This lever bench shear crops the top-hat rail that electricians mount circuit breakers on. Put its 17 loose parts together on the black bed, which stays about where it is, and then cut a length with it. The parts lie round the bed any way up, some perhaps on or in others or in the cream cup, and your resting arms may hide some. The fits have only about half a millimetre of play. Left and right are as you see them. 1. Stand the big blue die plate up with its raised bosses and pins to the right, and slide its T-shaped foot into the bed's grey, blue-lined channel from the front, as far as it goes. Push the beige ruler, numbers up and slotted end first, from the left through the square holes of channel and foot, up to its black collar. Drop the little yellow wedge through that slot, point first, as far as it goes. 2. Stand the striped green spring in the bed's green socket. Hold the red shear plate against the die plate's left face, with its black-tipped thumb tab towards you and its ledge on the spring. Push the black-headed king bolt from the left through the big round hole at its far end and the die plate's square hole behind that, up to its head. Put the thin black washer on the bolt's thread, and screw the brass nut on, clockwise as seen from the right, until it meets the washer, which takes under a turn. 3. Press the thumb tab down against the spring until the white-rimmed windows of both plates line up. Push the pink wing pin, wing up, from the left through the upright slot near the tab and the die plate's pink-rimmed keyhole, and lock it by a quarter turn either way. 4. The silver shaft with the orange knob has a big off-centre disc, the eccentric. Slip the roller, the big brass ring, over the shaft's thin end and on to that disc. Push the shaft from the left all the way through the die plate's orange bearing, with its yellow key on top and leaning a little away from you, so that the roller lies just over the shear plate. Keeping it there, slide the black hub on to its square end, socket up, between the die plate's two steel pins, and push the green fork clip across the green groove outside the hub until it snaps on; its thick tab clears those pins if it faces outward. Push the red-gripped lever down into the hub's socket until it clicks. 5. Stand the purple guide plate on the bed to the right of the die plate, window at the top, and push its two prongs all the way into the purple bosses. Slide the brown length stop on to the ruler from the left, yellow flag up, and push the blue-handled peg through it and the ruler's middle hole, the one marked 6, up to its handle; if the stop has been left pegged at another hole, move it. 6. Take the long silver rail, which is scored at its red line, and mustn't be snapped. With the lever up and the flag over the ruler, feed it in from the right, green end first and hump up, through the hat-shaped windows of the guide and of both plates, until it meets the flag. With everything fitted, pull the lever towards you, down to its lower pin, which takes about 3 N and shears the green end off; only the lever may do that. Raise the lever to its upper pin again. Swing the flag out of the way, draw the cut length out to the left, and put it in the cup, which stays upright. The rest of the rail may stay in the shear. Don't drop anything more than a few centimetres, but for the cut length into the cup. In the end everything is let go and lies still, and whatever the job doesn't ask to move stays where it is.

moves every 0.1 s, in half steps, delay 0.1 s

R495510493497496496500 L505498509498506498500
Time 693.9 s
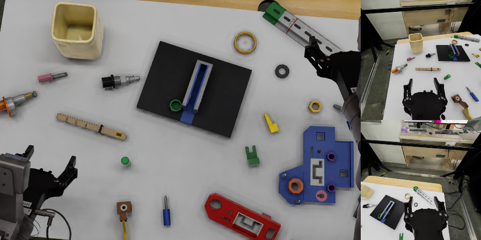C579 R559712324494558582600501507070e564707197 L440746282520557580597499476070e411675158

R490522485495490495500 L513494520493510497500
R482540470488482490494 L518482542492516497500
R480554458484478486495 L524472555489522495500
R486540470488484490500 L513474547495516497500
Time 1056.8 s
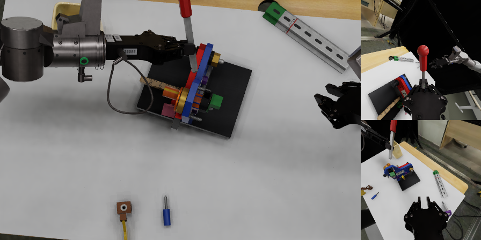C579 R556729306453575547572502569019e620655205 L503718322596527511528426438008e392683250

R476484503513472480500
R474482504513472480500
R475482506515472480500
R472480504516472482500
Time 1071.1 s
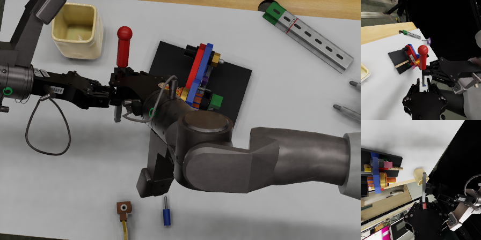C579 R474716311455568558412457481010e583664262 L472722302583556499545433441023e373666237

L510508501
L508502499500500498476
L502500502500500498476
L500502500500500498487
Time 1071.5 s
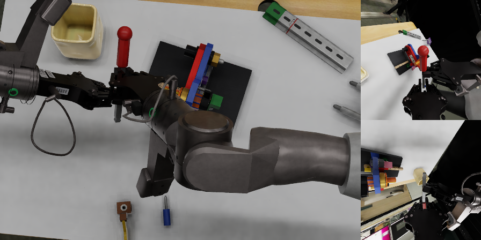C579 R474716311455568558412457481010e583664262 L473722302583556499545433441008e373666238

L500502500500500500493
L500502500500500500493
L500502500500500500492
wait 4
R500502500500500500514
R500502500500500500511
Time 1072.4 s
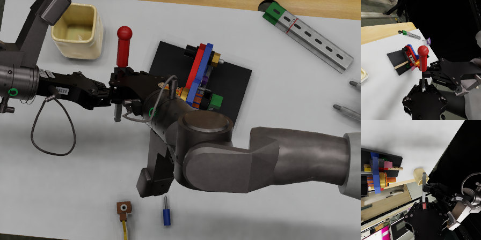C579 R474716311455568558412457481011e583664262 L473722302583556499545433441008e373666238

R500500498500500500509
hold
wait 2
R508488489
R519474477
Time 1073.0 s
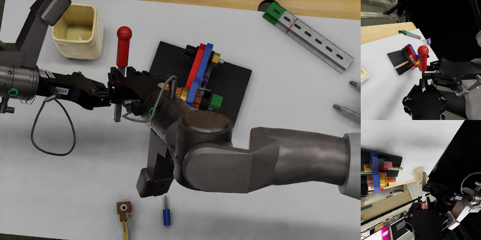C579 R474716310455568558412457481019e584664261 L473723302583556499545433441008e373666238

R524466472
R525466474
R516480486495506507500
R508494497492512511500
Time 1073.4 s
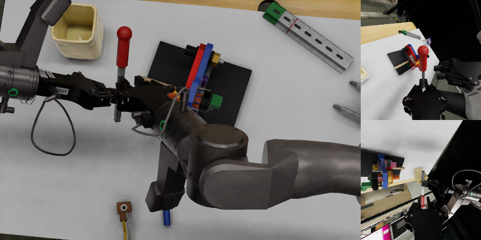C579 R478709305454568558412456483019e588663259 L473723302583556499545433441008e373666238

R508504499486520514500
R510506499480524519500
R516506500481526521500
R520508499481526521500
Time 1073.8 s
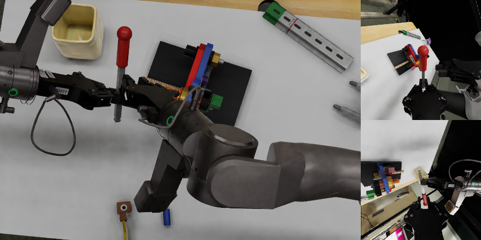C579 R480710306455568558417444503019e590666256 L473723302583556499545433441008e373666238

R524510497479526521500 Le497490505
R530510498481528521500 Le497488505
R534512499481528521500 L496500503
R536514497481526521500
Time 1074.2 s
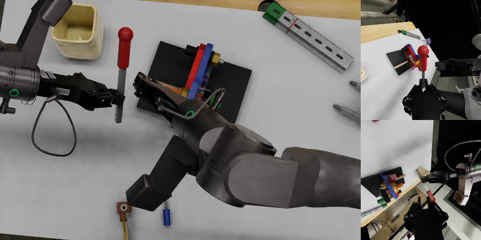C579 R485711305456569557430434527019e594670251 L474723302583556499544432441008e373665239

R542514500481526521500
R544514498481526521500
R548516499481528521500
R548516499481528521500
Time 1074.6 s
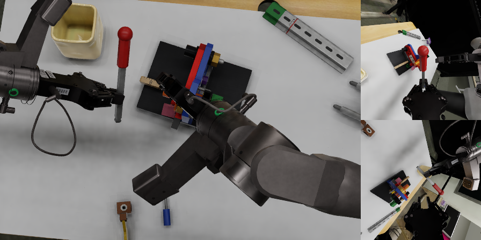C579 R493713305455570556448429548019e599672242 L473723302583556499545433441008e373665239

R552518499480528519500 L511498507501498496492
R554518498480526519500 L522496513501498492492
R556518498481526521500 L544496522500498486492
R559518500480528519500 L557492534501496480492
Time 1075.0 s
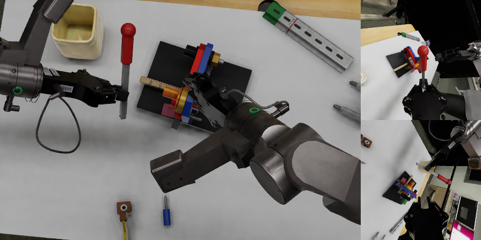C579 R503716305455571555470431566019e605673233 L478722305586551501542431441008e375668240

R538514499487516510500 L542494522502498486492
R530510500491514509500 L540494523502496488492
R536510501488518514500 L551492533504494483492
R540514500488518512500 L556490536503496481492
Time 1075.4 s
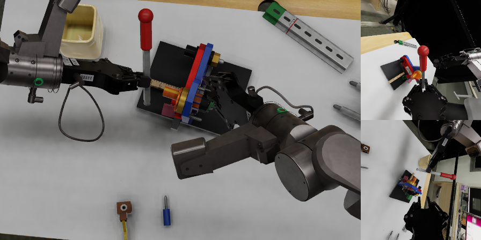C579 R511718305455572554486435575019e609673226 L488720311591541505535428441008e380674244

R547514501486520514500 L554492539504496483492
R552518499482524517500 L559492542504494485492
R542514500490518512500 L542494528503496490492
R544514500488518512500 L534496527505496491492
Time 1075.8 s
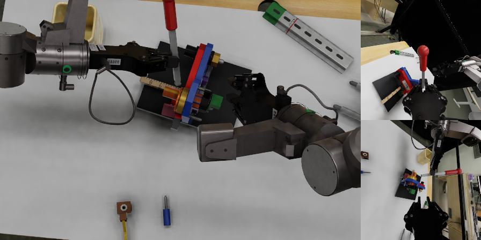C579 R519720305455572553503442581019e612670219 L498718318595531508529426440008e388680248

R552518499482522519500 L537496533507496491492
R563520503482528519500 L527496518503498495492
R564522499480528519500 L509498507
R561520499480528519500
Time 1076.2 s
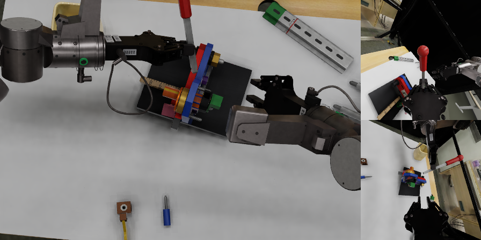C579 R529723305453572552526455586019e615667212 L502718322595527511528427438008e392683250

R561520501480528517500
R557518500480526519500
R557516500482528519500
R557518500480528519500
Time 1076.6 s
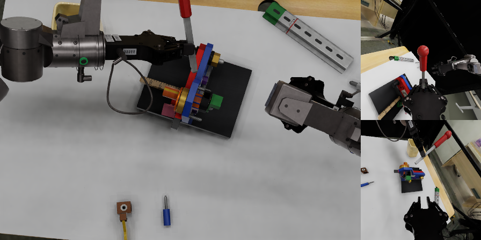C579 R540726305453572551548472583019e617663207 L503718322595527511528427438008e392683250

R552518499480526519500
R551514501482528519500
R546514499480528519500e501496480
R542514500480526519500e499500482
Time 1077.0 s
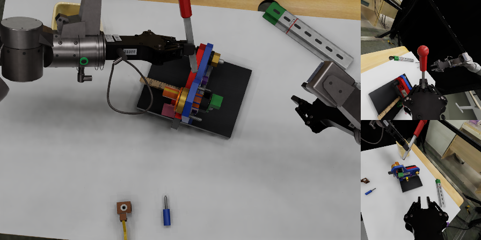C579 R549728305452572550566492574019e619660204 L503718322595527511528426438008e392683250

R532512499482524519500
R522510499489516510500
R522508499489516510500
R520506499488518512500
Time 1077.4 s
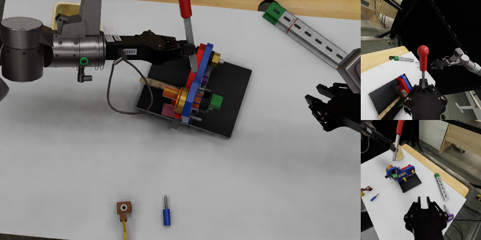C579 R553729305451571550576508564019e619660202 L503718322595527511528426438008e392683250

R522508501489516510500
R512504500493510507500
R514504498489514510500
R514504500486520516500
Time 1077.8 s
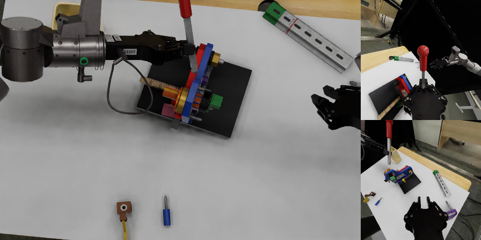C579 R556730305450571550581518555019e619660201 L503718322595527511528426438008e392683250

R514506500490516512500
R510506499488518512500
R508504499482524517500
R506504501490516512500
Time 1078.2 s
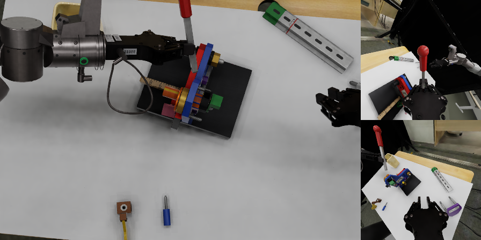C579 R558730305450571549586533540019e618661200 L503718322595527511528426438008e392683250

R504502501498506502500
hold
hold
hold
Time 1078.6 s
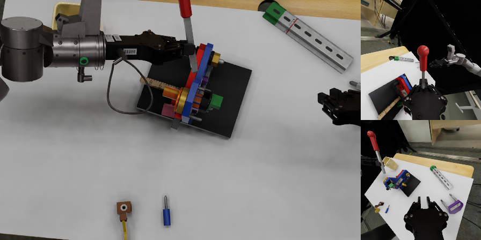C579 R558731305450571550586534538019e618661199 L503718322595527511528426438008e392683250

hold
R500500500503492495500
R500500500507486491500
R498498500510480484500
R496496501513474480500
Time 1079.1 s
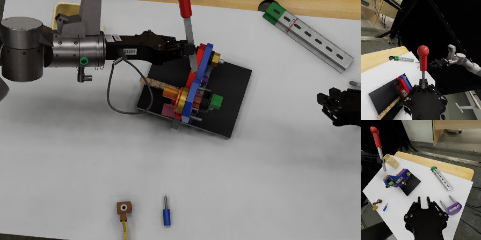C579 R558731305451572549584526547019e618661200 L503718322595527511528426438008e392683250

R490492501515472480500
R488492504515472480500
R486490502515472480500
R484486504515472480500
